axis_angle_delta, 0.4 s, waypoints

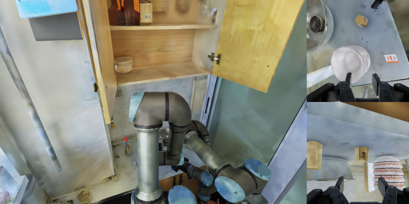R 420 10 88, 89 29 -34, -32 95 -1, 66. L 468 193 174, 41 -11 -91, -84 34 -42, 42. Camera -269 436 1055, 82 -31 -49, -35 -94 0

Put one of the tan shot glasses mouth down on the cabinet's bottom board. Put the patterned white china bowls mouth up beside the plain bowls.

right position: 1.0 0.6 -2.9; rotation: 0.04 0.82 0.57 2.8; gripper: 6.6
left position: 0.4 -0.6 -3.1; rotation: -0.42 0.84 0.33 4.4; gripper: 4.2
